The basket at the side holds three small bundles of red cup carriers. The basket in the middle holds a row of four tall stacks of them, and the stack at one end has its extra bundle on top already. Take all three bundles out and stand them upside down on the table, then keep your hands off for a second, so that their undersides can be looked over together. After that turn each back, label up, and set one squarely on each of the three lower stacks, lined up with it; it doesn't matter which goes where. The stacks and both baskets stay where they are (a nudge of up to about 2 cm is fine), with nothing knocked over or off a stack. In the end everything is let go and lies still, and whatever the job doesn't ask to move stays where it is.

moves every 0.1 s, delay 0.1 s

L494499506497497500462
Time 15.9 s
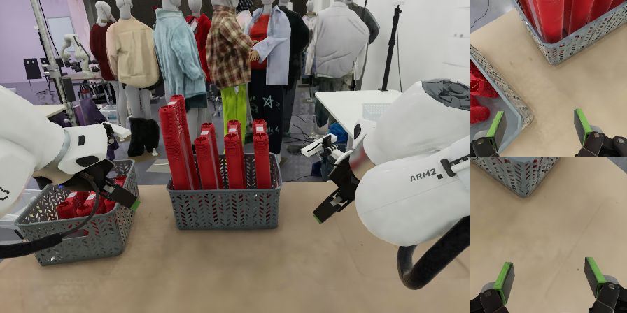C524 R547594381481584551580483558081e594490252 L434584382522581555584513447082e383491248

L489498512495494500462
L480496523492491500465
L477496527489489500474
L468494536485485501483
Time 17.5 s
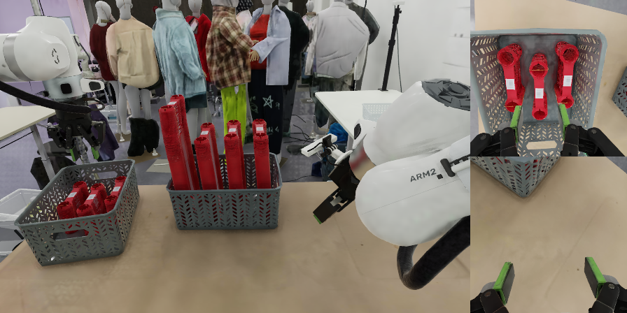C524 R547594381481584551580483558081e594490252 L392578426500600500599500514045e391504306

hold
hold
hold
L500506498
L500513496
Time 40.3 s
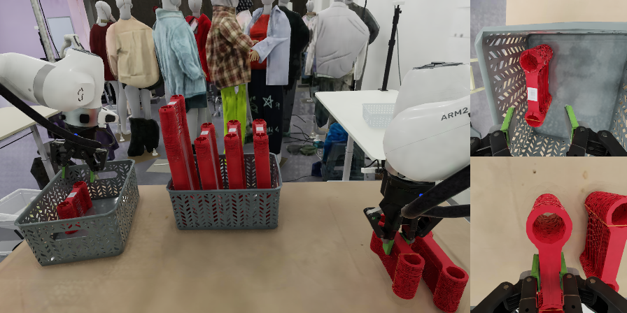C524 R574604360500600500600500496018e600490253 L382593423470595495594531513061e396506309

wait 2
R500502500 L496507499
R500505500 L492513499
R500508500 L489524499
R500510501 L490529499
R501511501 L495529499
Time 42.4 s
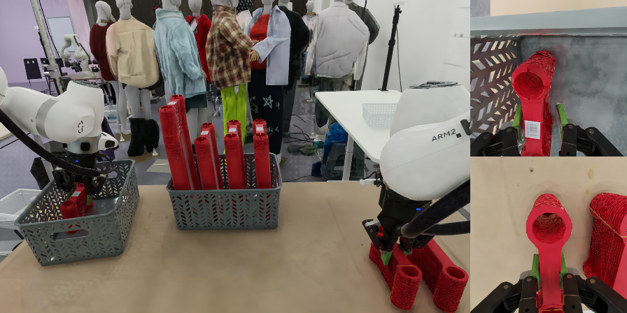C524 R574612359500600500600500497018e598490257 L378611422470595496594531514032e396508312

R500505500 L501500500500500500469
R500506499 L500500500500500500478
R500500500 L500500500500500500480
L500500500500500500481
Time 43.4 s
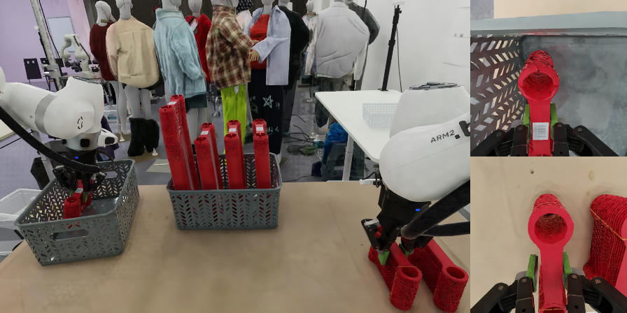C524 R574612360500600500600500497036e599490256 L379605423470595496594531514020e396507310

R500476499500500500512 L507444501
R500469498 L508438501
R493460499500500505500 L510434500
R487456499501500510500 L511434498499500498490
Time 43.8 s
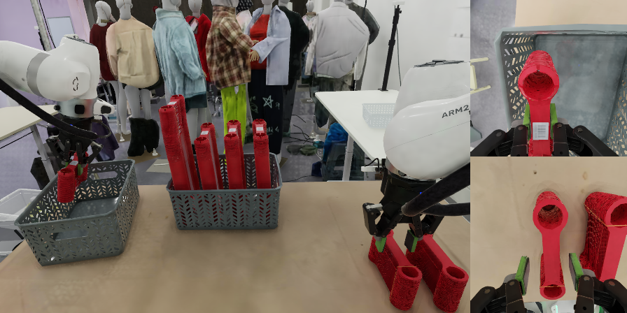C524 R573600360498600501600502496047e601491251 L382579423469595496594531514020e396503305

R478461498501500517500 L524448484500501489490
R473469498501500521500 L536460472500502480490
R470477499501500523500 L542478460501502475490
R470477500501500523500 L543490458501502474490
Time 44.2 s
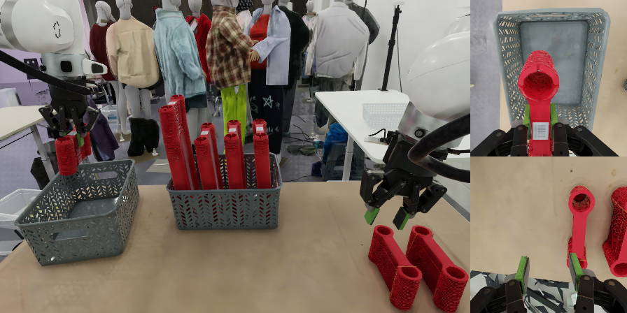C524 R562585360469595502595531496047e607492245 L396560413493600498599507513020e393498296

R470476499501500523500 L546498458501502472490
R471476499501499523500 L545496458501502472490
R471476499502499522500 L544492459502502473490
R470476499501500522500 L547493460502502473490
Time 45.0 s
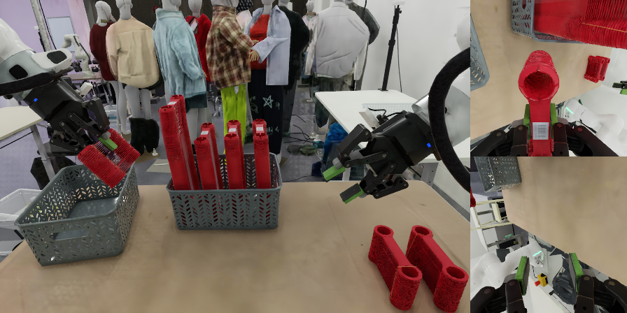C524 R537564359417555503555583498047e618495246 L437555380567574499574433506020e384490263

R471476500501501522500 L552491471502501472490
R471476500501501523500 L553491473502501472490
R471476499502500522500 L554490475502501473490
R472477499502500522500 L556488477502502473490
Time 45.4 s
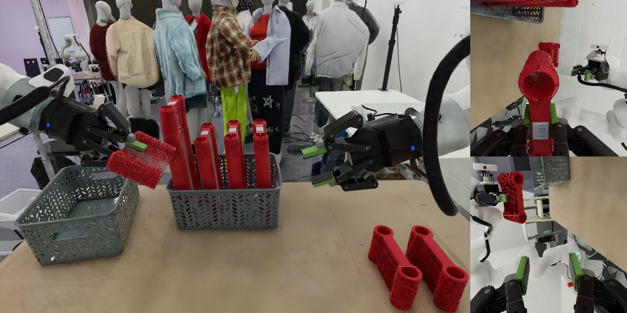C524 R525554358403525503525597499047e622496250 L459551368591542499542409503020e382490256

R470481501501500519500 L555488478502501473490
R468485502501500517500 L555489479501501472490
R469491502501500510500 L549491484501501478490
R473495503500501505500 L545494489502501484490
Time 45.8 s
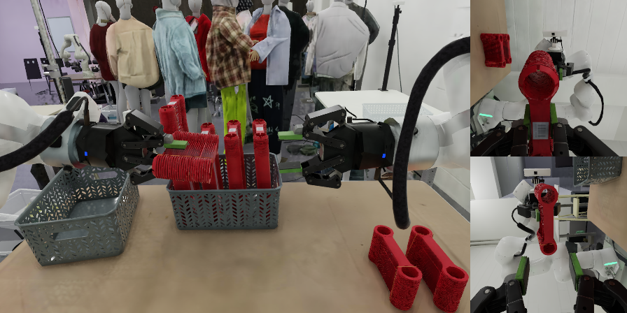C524 R512547358400501503501600500047e621495257 L482547359600506497506400501020e382490259

R477498502 L533494496501500493490
R477500501 L524496499
R477501501 L509497502
R477501502 L503497502
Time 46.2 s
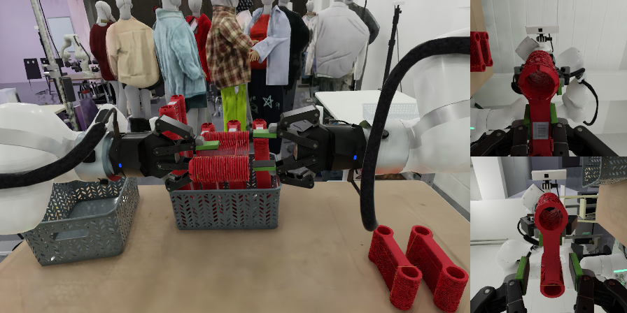C524 R502546358400499503499600500047e617493261 L492546358600500497500400500020e385490263

R481501502
R485501502 L500498501
R493500501 L501498501
R498501501 L501498501
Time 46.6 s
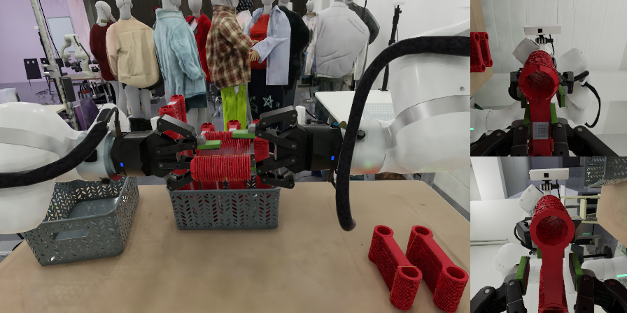C524 R495546359400499504499600500047e613492264 L492546358600501497501400500020e385490263

hold
hold
hold
R502501501500500499460
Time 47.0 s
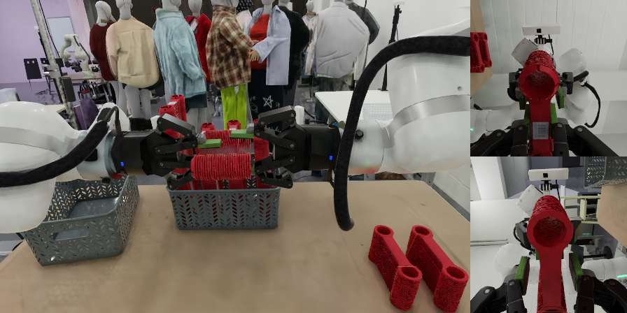C524 R495546359400500504500600500047e613492264 L492546358600500497500400500020e385490263

R503502501500500500460
R503501500500500500460
R501501499500500500464
R500501499500500500474
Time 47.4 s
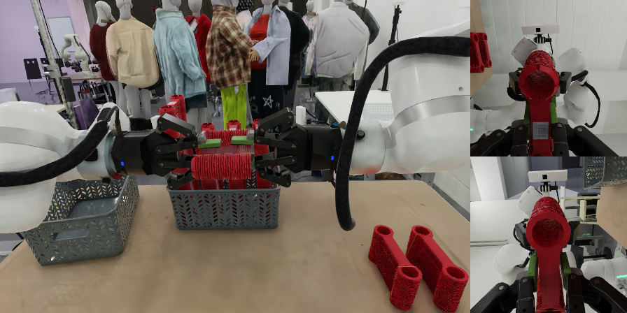C524 R496546360400499504499600500019e613492264 L492546358600500497500400500020e385490263

R500501499500500499480
R500501499500500499481
R500501499500500499481
R500501499500499500481
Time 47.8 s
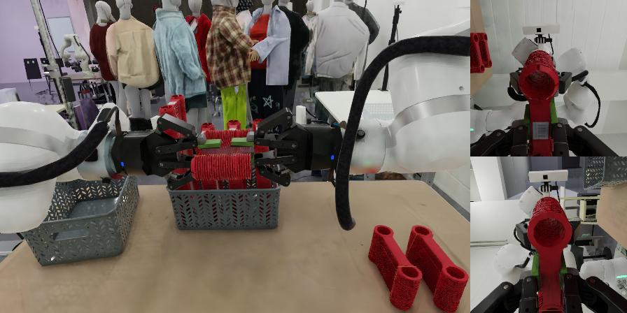C524 R496546360400500504500600500018e613492264 L492546358600500497500400499020e385490263

hold
hold
hold
hold
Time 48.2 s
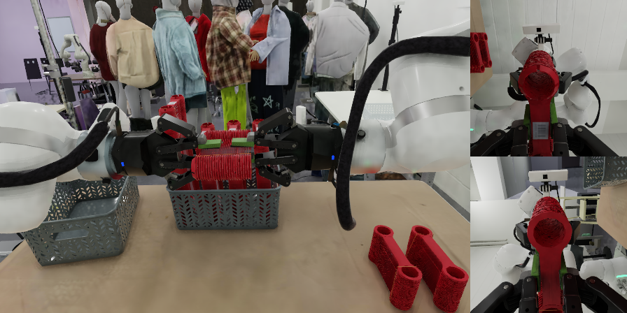C524 R496546359400500504500600500018e613492264 L492546358600500497500400499020e385490263

R500501499 L499499500500500500531
L499499500500500500531
R508501499 L493499500500500500530
R516500500 L487501501501500500523
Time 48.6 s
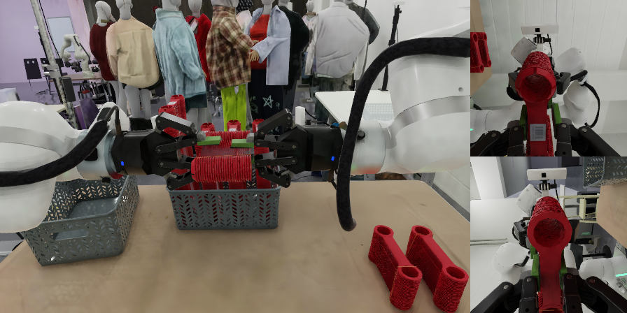C524 R497547359400500503500600500018e614492263 L492545359600500497500400500037e384490262

R528505500500501494490 L475502500500500500514
R533510500499501489490 L468503499500501500506
R532518501499501481490 L459503499
R529525500499500478490 L454504500
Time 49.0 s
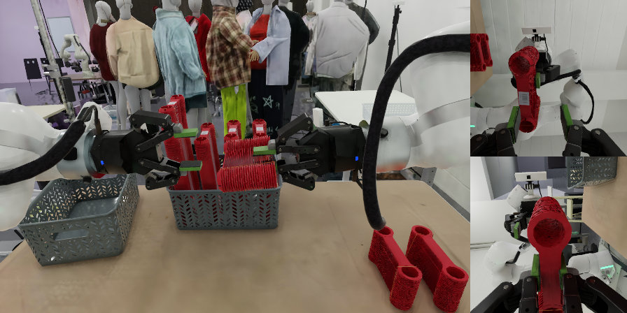C524 R509553359401516503516599500018e617493258 L480545359600499497499400499051e382490260

R528529500498500474490 L457504499
R530528501498501475490 L464504498
R531527502499501474490 L476504499
R530528501499501474490 L483504499
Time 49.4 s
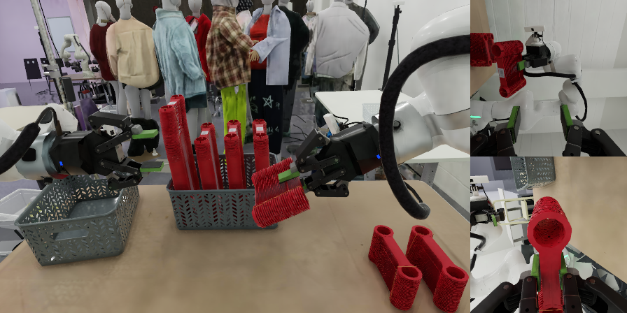C524 R521567359415552503552585498018e615493253 L464545360600499497499400499051e379491257

R530529502499501474490 L492503498
R530529503499501474490 L498503497
R530528503499501474490 L500503497
R530527503499501474490 L500504498
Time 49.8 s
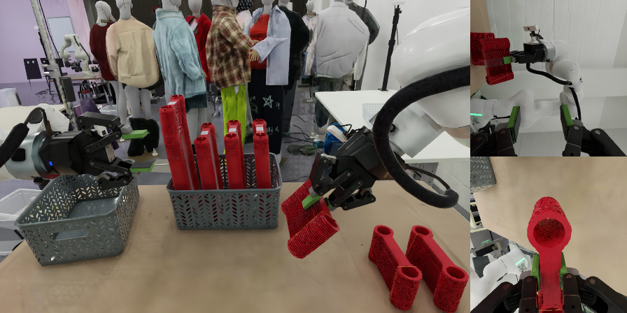C524 R534581360442581502581558498018e609492252 L462545360600499497499400499051e378491257

R530527503499501474490 L500504498
R530528503499501474490 L500504498
R529527503499501474490 L500503499
R529527504499501475490
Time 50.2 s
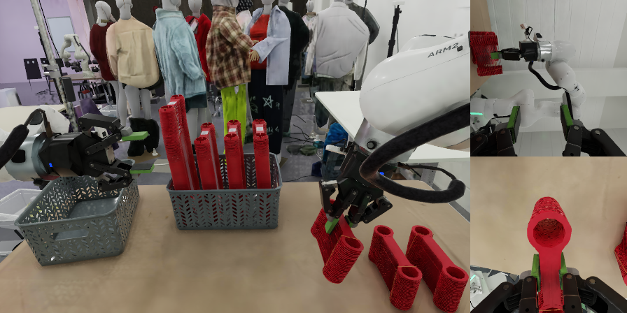C524 R547595360477597500597523497018e601490255 L462545359600500496500400499051e378491257

R524528504499501480490
R518530504500501484490
R508524504501501492490
R501517503
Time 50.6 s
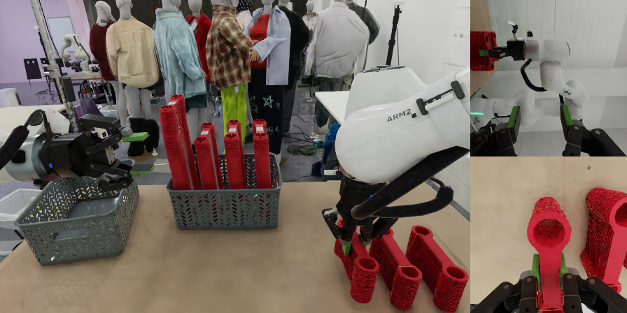C524 R555608360502600499600498497018e595490261 L462546359600500496500400499051e378491257

R498505502
R499499502
R498497503
R498497502
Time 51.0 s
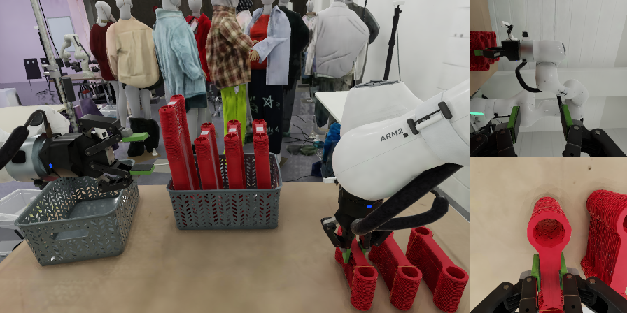C524 R555610361501600500600499496018e594490263 L462546359600500496500400499051e378491257

R499498501
hold
hold
hold
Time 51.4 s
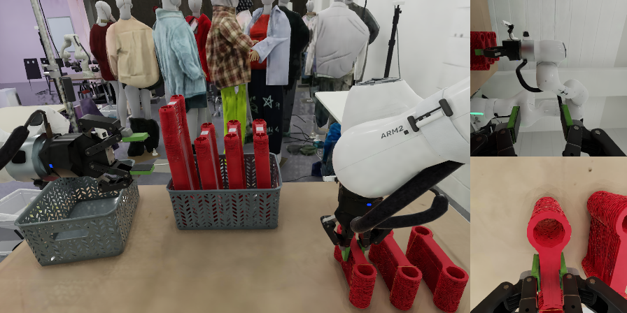C524 R554609361501600500600499496018e594490263 L462546359600500496500400499051e378491257

hold
R500502500
R500504500
R500505500
R500506501
R500505501
R500506501
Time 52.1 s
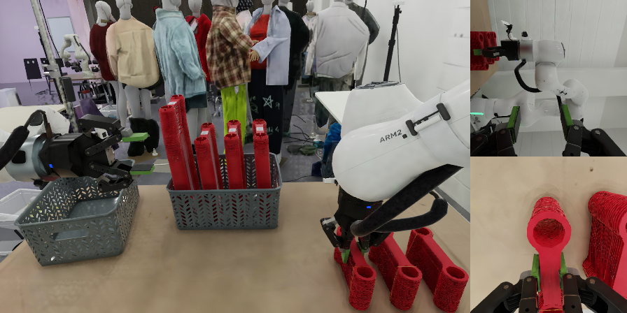C524 R554611361501600500600499496018e594490263 L462546359600500496500400499051e378491257

R499505501
R499506500500499501490
R500500500500500500490
hold
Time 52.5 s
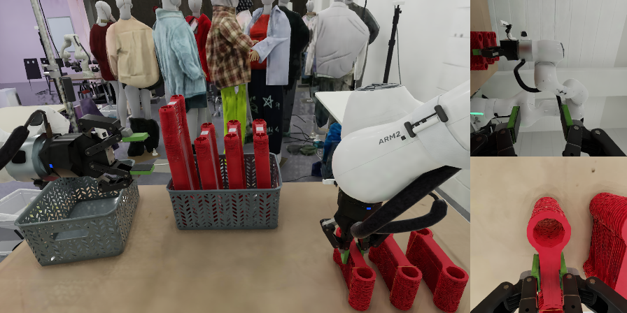C524 R554611361500600500600500497018e594490264 L462546359600500496500400499051e378491257

hold
hold
hold
R500500500500499500526
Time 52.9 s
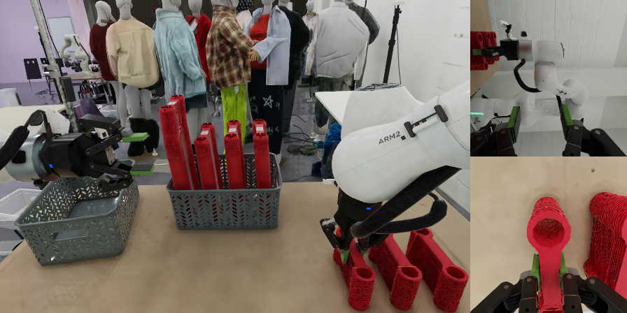C524 R554611361500600500600500496018e594490264 L462546359600500496500400499051e378491257

R500500500500499500526
R500493500500500500526
R500486500500500500518
R500472500500500500508
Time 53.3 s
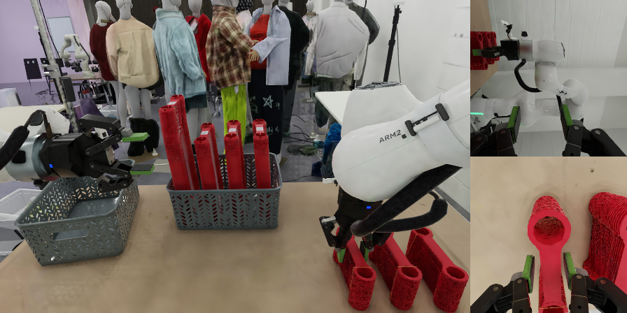C524 R554609361500600500600500496043e595490262 L462546359600500496500400499051e378491257

R500464500
R500453500
R500447499
R500451499
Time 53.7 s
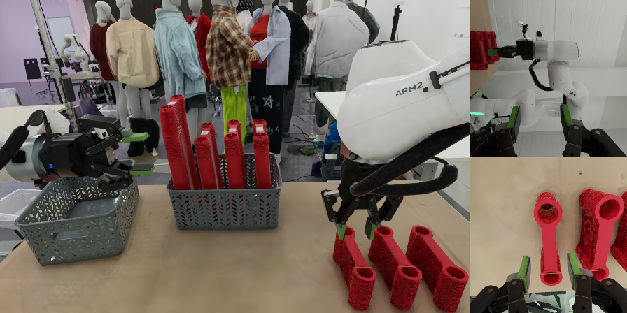C524 R554590361500600500600500496043e598490256 L462546359600500496500400499051e378491257

R500459500
R500475501
R499482501
R499492500
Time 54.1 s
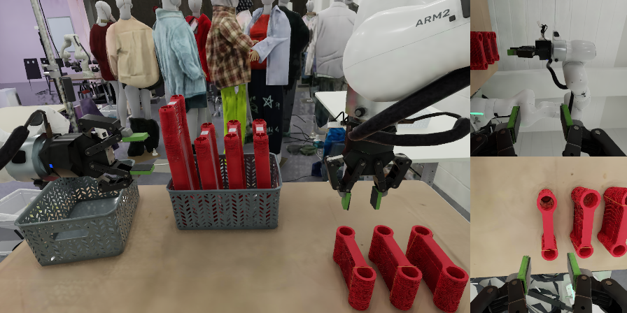C524 R554577361500600500600500496043e599490252 L462546359600500496500400499051e378491257

R500497500
hold
hold
hold
hold
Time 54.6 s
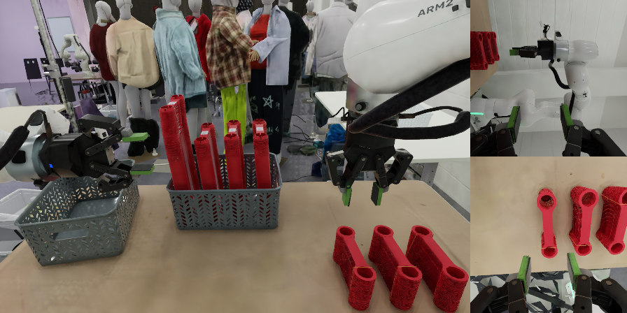C524 R554576361501600500600499496043e599490252 L462546359600500496500400499051e378491257

hold
hold
hold
hold
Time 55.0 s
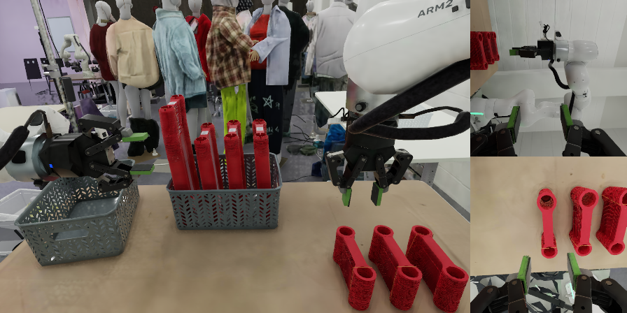C524 R554576361500600500600500496043e599490252 L462546359600500496500400499051e378491257

hold
hold
hold
hold
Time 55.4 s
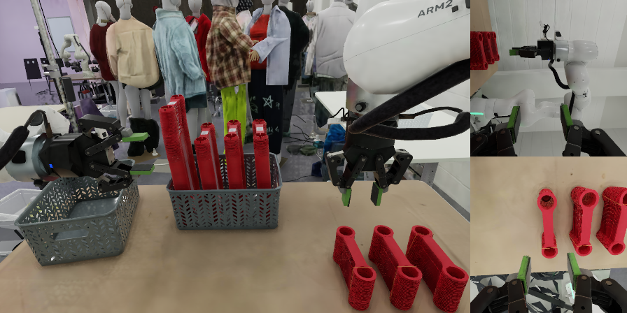C524 R554576361500600500600500496043e599490252 L462546359600500496500400499051e378491257

hold
R500507500
R500513500
R500527500
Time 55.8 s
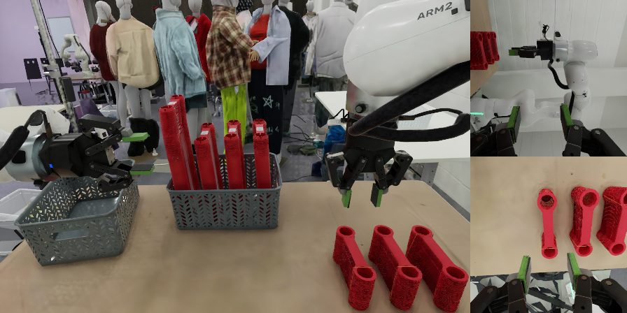C524 R554579361500600500600500496043e599490253 L462546359600500496500400499051e378491257

R500535501
R501544501
R501546501
R501539501
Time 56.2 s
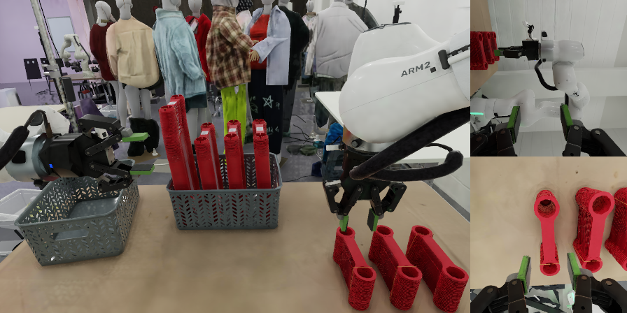C524 R555596361501600500600499496043e597490256 L462546359600500496500400499051e378491257

R500531501
R500522501
R500521501
R499518501
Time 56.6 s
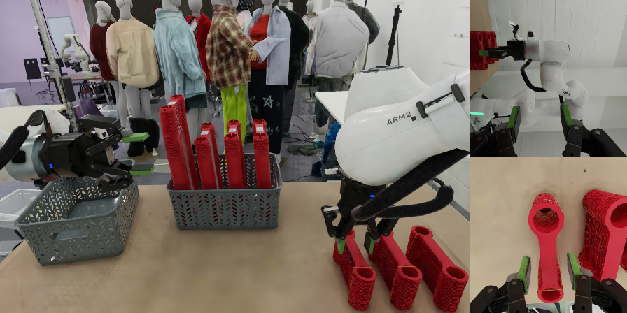C524 R555607361500600500600500496043e595490261 L462546359600500496500400499051e378491257

R499516501
R499508501
R500503501
R500499500
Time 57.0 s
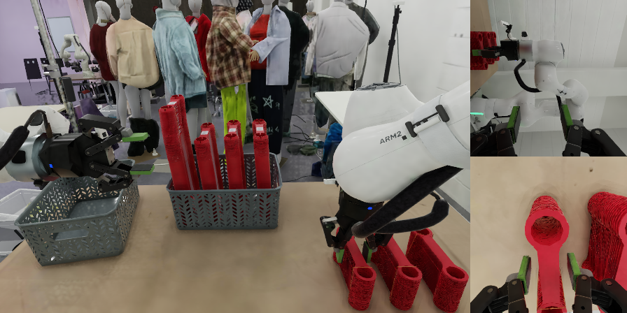C524 R555611361500600500600500496043e594490263 L462546359600500496500400499051e378491257

hold
R500499500500499500460
R500499500500499500460
R500499500500500500460
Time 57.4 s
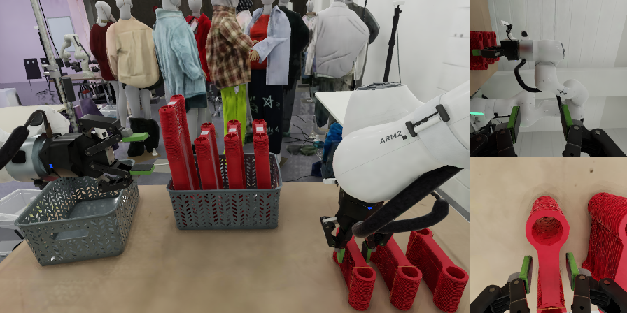C524 R555611361500600500600500497031e594490263 L462546359600500496500400499051e378491257

R500499500500500500469
R499499500500500500478
R499499500500500500481
R500499500500500500481
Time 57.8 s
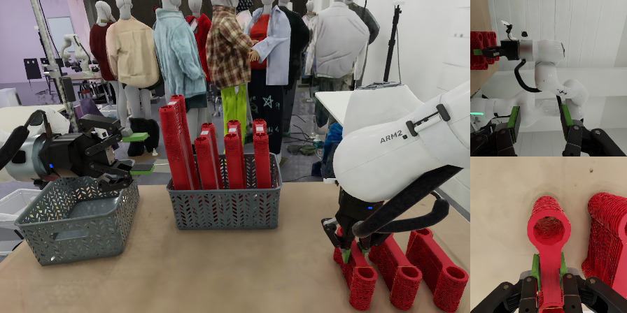C524 R555611361500600500600500497018e594490263 L462546359600500496500400499051e378491257

R500500500500500500481
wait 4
R500492500 L500499500500499500512
R500483500 L501498500501498500512
R498465500500500502490 L502497500501495499510
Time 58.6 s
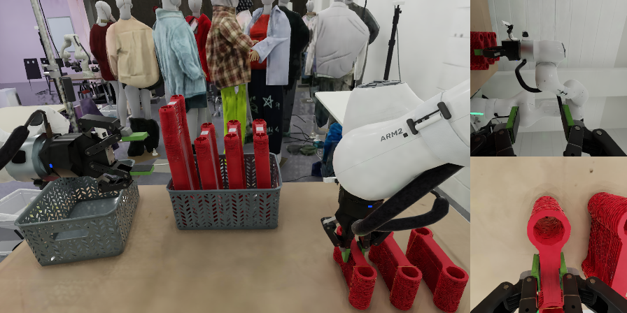C524 R554608361500600500600500497018e595490260 L462546360600500497500400499062e378491256

R496455500501501504490 L503497499502494498500
R484452500503503514490 L504498499502493498500
R474456501505505523490 L505496500502492498500
R469463502507505527490 L506495501503490498500
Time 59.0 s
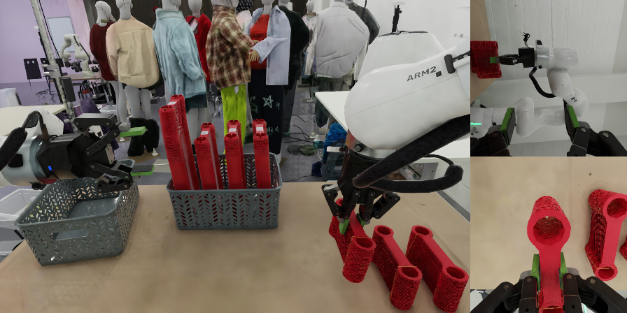C524 R548588362481598505598519493018e601491252 L463544360600497507498400496063e376492250

R469468502507505526490 L506495500503489497500
R467469501507505527490 L506495500503488497500
R468467502507505527490 L507494500504487497500
R469466502508506527490 L509493500504487497500
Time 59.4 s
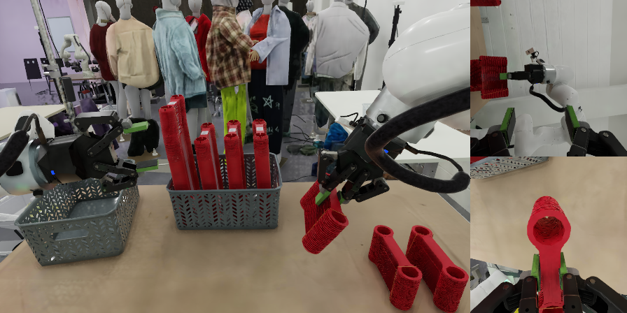C524 R535574363446582517582556489018e611493244 L466541361597493523495401490063e374493243

R468467503507506527490 L510494500503488497500
R469467503507506527490 L513496500503490497500
R469466504508505527490 L515496500503491498500
R469465503508506527490 L516497500501493499500
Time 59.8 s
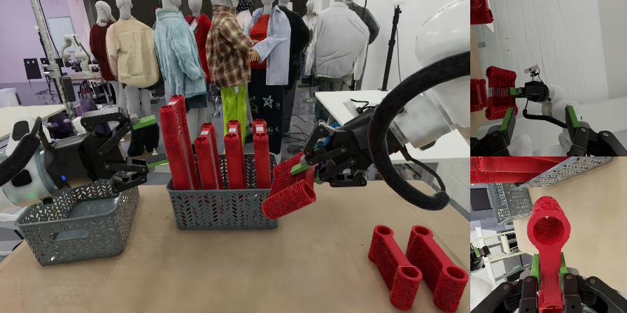C524 R522559364421553529553584490018e622497245 L471539361592487536492401485063e373495238

R469466503507506527490 L516497500501495499500
R474469504507505523490 L515498500
R483479504505504515490 L509501501
R484481504504504515490 L509500501
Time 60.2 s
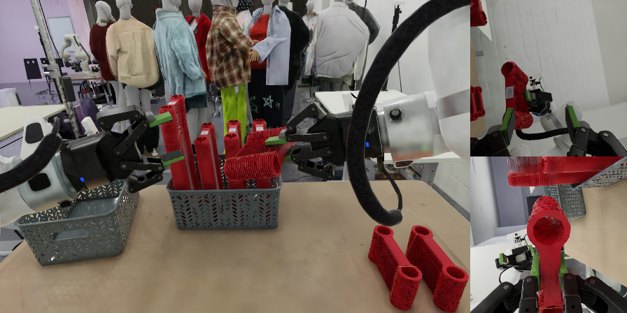C524 R511546365410523538522597494018e632500254 L477538361591486540492402484063e374495238

R487485502503503512490 L505499500
R480482507505504513490 L509500500
R472481509504504514490 L511501501
R471487512503503510490 L515500500
